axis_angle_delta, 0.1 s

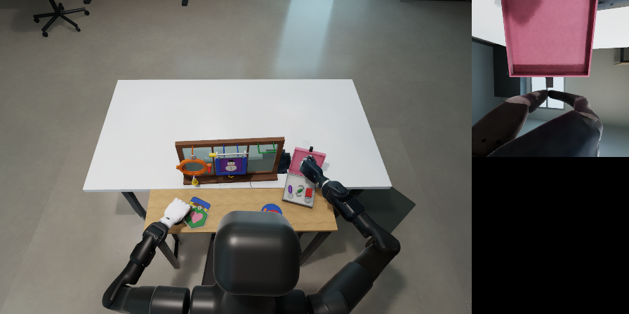R 599 -272 182, 91 -22 -34, 24 97 0, 0, tips 1 97 165, 2 122 176, -12 97 120, -32 101 120, -51 103 118. L 393 252 22, 23 -14 -96, 85 -45 27, 0, tips -13 116 153, -13 147 158, 5 116 106, 20 117 104, 41 119 104. Camera -81 41 1200, 56 1 -83, 3 -100 1

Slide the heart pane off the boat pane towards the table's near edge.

right position: 0.0 0.0 0.0; index: 0.0 0.0 0.0
left position: 0.2 -0.2 -0.7; rotation: 0.88 0.17 -0.44 1.0; thumb: 0.0 0.0 0.0; index: 0.0 0.1 0.0
